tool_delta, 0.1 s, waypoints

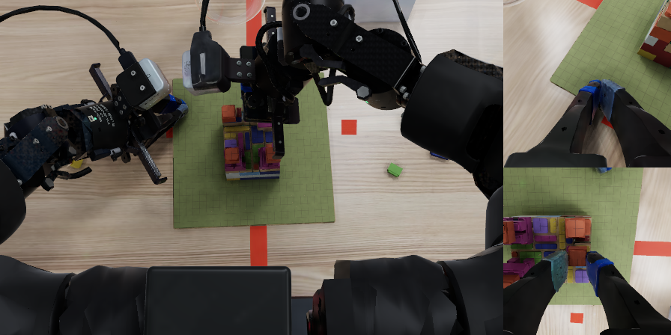R -14 779 309, -31 95 -1, -4 -1 100, 14. L -98 837 330, 70 58 42, 51 0 -86, 0. Camera 849, -1 96 29, 100 1 0

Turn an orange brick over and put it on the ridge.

R500500500500501500517 L501502498499496501500
